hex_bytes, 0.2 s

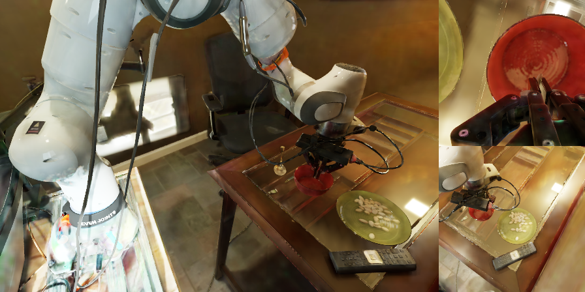R 299 529 553, -2 100 2, -79 -2 62, 3. Camera 577, -2 59 81, 100 3 0

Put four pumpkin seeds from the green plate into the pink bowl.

8037F68A680C80B802FF2
